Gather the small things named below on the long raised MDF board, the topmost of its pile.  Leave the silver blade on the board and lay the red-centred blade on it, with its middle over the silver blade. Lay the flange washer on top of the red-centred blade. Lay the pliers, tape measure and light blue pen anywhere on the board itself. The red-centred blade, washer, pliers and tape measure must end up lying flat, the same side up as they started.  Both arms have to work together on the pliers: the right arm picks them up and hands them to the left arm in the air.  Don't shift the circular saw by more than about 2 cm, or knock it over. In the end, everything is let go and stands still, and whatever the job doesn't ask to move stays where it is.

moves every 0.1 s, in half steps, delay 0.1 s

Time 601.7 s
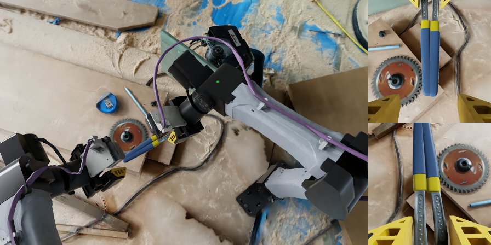C574 R489652287441575469453500588029 L462644270557573537553501415048

hold
hold
hold
hold
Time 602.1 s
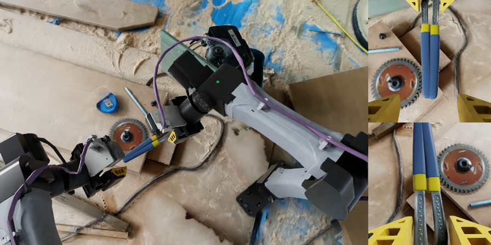C574 R489652287441575469453500588029 L462644270558572537553500415048

L511506505498502503500
L519512511
L529520518498504506500
L525528520499502509500
L516532519499500509500
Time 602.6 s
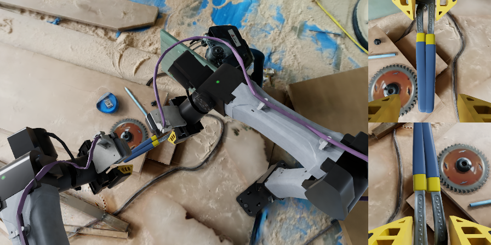C574 R489652287441575469453500588029 L468644272560572534551498414048

L509534516500498510500
L501532513502498511500
L499532512502498511500
L496526509502498511500
